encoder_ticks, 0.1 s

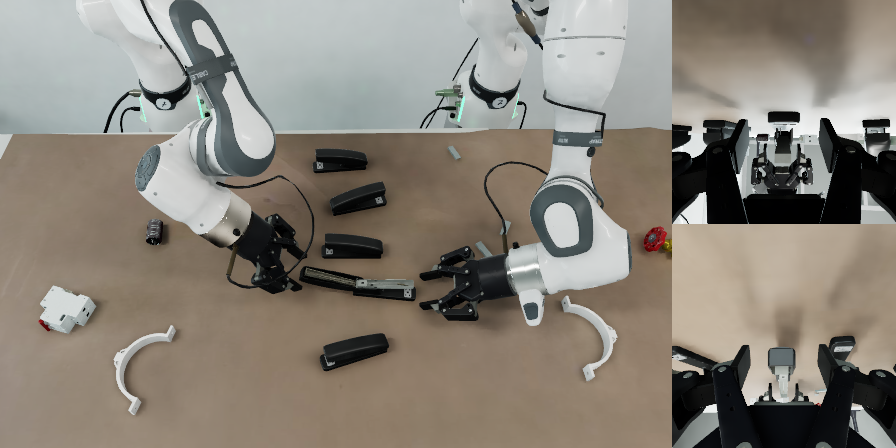R joints 12 19 12 -122 62 147 70, 543 -75 42, 8 61 -79, -99 14 0, 66. L joints -15 31 6 -108 -68 111 -44, 578 159 21, -11 -83 -55, 99 -13 -1, 59. Camera 1038 -34 891, -58 3 -81, 3 100 2
2186,2260,2186,660,2758,3717,2842,66,1879,2402,2120,817,1273,3313,1546,59

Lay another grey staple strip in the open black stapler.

2186,2260,2186,660,2758,3717,2842,66,1890,2313,2142,794,1341,3280,1535,58
